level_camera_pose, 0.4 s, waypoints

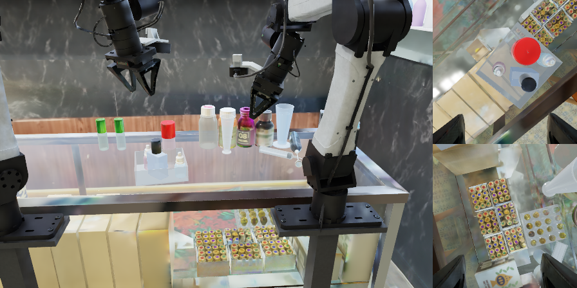R 94 249 811, -40 91 7, 17 0 98, 53. L -174 188 786, 17 96 20, 80 -1 -60, 61. Camera 409, 0 39 92, 100 0 0
R524562453460591507517500598053 L457547446517596520580499440061

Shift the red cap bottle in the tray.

R546557454459591509523501597071 L470563453518596520576500435061
